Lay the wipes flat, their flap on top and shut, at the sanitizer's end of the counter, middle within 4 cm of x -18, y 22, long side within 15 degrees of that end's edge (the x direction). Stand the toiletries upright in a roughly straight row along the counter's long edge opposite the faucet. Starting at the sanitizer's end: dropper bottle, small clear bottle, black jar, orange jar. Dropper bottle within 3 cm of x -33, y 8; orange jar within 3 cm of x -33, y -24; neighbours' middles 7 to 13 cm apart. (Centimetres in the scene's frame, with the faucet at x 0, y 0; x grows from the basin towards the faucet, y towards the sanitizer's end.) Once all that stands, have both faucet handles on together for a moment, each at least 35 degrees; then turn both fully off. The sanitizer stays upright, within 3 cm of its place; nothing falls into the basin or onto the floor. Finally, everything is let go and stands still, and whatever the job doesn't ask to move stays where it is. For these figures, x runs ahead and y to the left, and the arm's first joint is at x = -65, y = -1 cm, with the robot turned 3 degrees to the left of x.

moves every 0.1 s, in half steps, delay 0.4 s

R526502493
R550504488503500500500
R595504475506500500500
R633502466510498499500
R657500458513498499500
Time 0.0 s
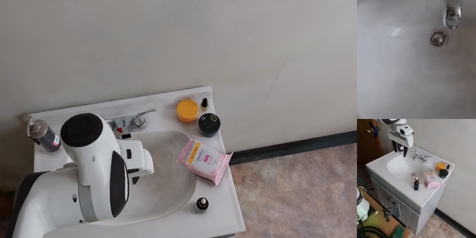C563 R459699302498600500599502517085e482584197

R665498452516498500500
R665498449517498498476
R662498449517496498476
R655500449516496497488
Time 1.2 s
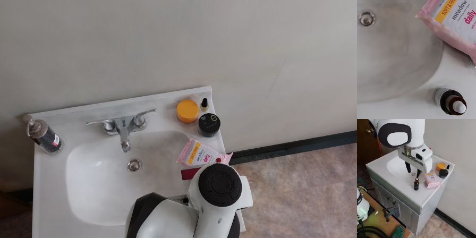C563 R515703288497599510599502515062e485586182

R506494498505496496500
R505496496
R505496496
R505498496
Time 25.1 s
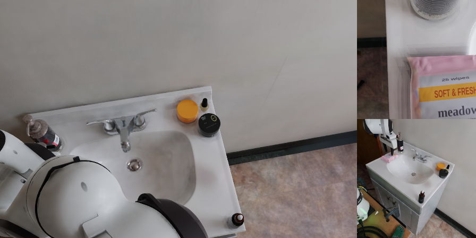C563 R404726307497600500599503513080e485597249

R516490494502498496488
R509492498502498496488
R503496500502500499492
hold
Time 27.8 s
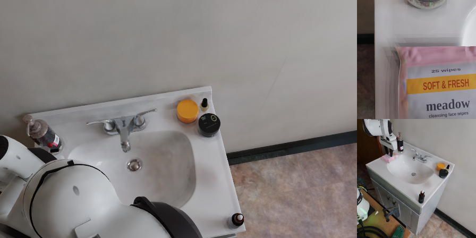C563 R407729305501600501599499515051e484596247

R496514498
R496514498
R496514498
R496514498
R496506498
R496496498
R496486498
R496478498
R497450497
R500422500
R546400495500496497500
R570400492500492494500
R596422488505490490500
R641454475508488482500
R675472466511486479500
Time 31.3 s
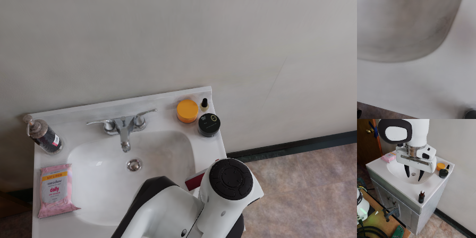C563 R527702281500600501590499544061e469586191

R522500507499492498500
R514498507499494498500
R511498504
R511498504
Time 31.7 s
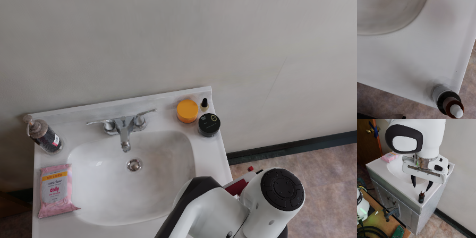C563 R540703279499600500588501547061e474584197

R510498502
R507500502
R506500500
hold
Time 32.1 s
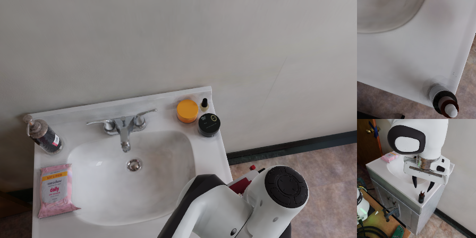C563 R541703280499600500588501548061e475584198

hold
hold
hold
hold
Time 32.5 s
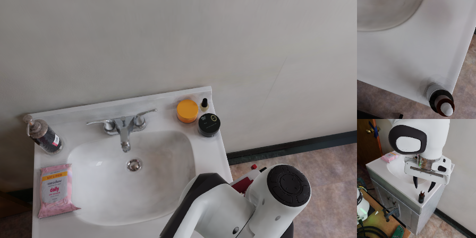C563 R543703280499600500587501550061e476584199

R495522504
R494546511
R491570514
R489588515
R489592509
R491590505
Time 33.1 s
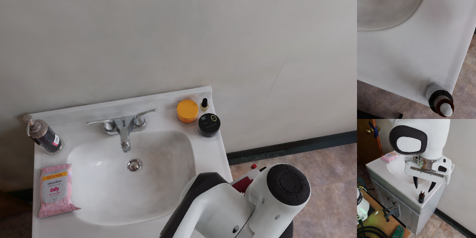C563 R543704281500600500587500550061e477584201

R493578501
R494568500500506500500
R494558500502506499500
R494550500502506499500
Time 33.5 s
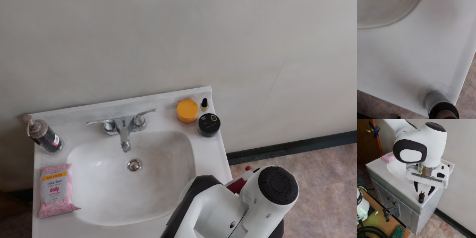C563 R542715282500600500586500552061e482583207

R495534497502506499500
R493520495500506497500
R496508495500506497500
R496502495500506497500
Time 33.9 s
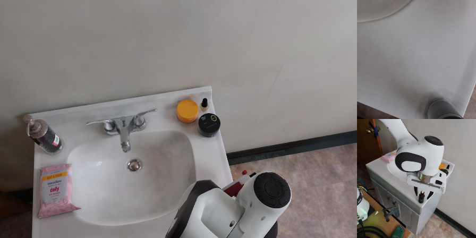C563 R542725283499600500586501552061e489584214

R496500495500506497500
R495500494
R495500494
R495500494
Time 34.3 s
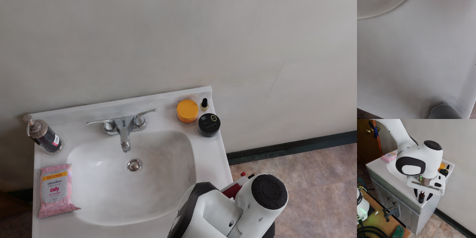C563 R542728283499600500586501552061e491585217

R498498494500502500460
R499496496500500500460
R499496498500500500460
R500494500500500500467
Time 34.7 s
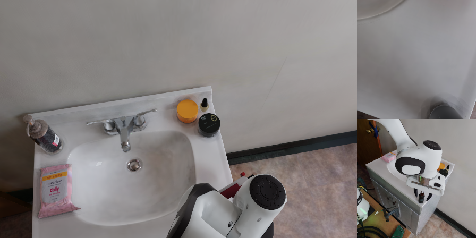C563 R541728283500600500587500550061e491585217

R500494500500500500467
R500496500500500500467
R499480498
R499464498
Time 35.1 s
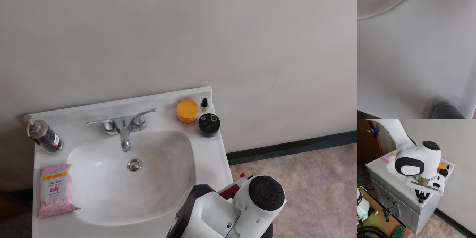C563 R541728282500600500587500549034e491584216

R497454497
R497448497
R499460498
R497476500
